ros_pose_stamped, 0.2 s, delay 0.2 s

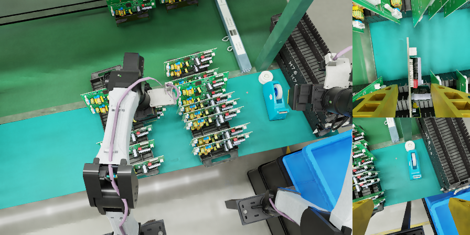R 252 -335 308, 46 -10 -88, -23 -97 0, 94. L 382 84 128, 2 -24 -97, -100 3 -2, 39. Camera 80 71 939, 30 -7 -95, -23 -97 0
right_pose: {position: {x: 0.2515, y: -0.3350, z: 0.3085}, orientation: {x: 0.963, y: -0.111, z: 0.243, w: 0.026}}
right_gripper: {position: 0.0943}
left_pose: {position: {x: 0.3821, y: 0.0843, z: 0.1279}, orientation: {x: 0.690, y: -0.714, z: 0.091, w: 0.077}}
left_gripper: {position: 0.0393}

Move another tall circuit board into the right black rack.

right_pose: {position: {x: 0.2516, y: -0.3349, z: 0.3085}, orientation: {x: 0.963, y: -0.112, z: 0.243, w: 0.026}}
right_gripper: {position: 0.0944}
left_pose: {position: {x: 0.3840, y: 0.0899, z: 0.1389}, orientation: {x: 0.691, y: -0.713, z: 0.100, w: 0.065}}
left_gripper: {position: 0.0400}
